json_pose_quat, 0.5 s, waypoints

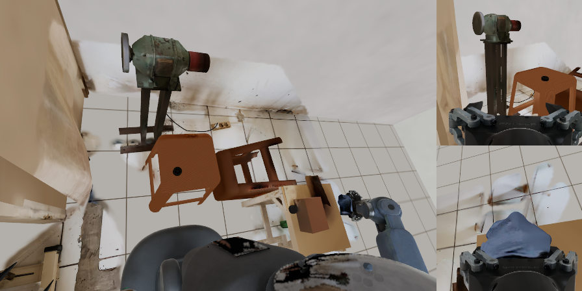R 154 -743 657, 13 -53 -84, -97 10 -21, 89. L 116 466 630, 80 -55 -26, -57 -82 0, 103. Camera 161 212 1398, 36 -37 -86, -15 -93 34
{"right": {"position": [0.154, -0.743, 0.657], "rotation": [0.128, 0.620, -0.732, 0.252], "gripper": 0.089}, "left": {"position": [0.116, 0.466, 0.630], "rotation": [0.180, 0.758, -0.235, 0.580], "gripper": 0.103}}

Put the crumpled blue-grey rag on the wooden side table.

{"right": {"position": [0.054, -0.741, 0.590], "rotation": [0.175, 0.656, -0.716, 0.165], "gripper": 0.086}, "left": {"rotation": [0.180, 0.759, -0.236, 0.580]}}
